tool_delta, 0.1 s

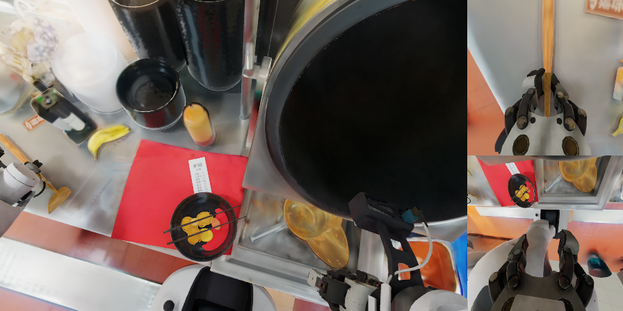R 146 428 -56, -18 97 14, 94 21 -28, 62. L -676 851 236, -47 79 40, 64 0 76, 12. Camera 872, 0 95 32, 100 0 0

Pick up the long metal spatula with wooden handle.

R500500500 L525524488500501500488
